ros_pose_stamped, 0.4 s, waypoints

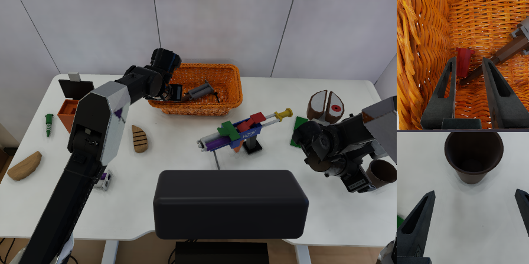R 290 -389 85, 16 -79 -60, -98 -20 1, 84. L 576 128 61, 61 -4 -79, -7 -100 0, 29. Camera -39 20 694, 59 1 -80, 1 -100 0
right_pose: {position: {x: 0.2899, y: -0.3886, z: 0.0852}, orientation: {x: 0.694, y: -0.562, z: 0.348, w: 0.286}}
right_gripper: {position: 0.0836}
left_pose: {position: {x: 0.5758, y: 0.1275, z: 0.0606}, orientation: {x: 0.945, y: -0.035, z: 0.324, w: 0.011}}
left_gripper: {position: 0.0291}

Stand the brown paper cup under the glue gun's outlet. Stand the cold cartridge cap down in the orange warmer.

right_pose: {position: {x: 0.2924, y: -0.3996, z: 0.0807}, orientation: {x: 0.694, y: -0.562, z: 0.349, w: 0.284}}
right_gripper: {position: 0.0844}
left_pose: {position: {x: 0.5694, y: 0.1297, z: 0.0704}, orientation: {x: 0.946, y: -0.036, z: 0.321, w: 0.008}}
left_gripper: {position: 0.0299}
